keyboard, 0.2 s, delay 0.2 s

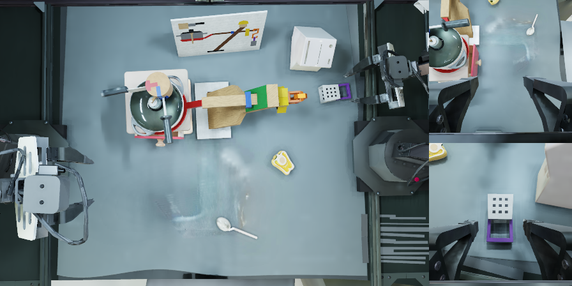R 360 799 180, -73 67 -13, -16 1 99, 57. L -217 563 -42, 58 82 0, 1 -1 -100, 61. Camera 848, 1 100 5, 100 -1 0

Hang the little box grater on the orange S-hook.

R> a9 f9 s1
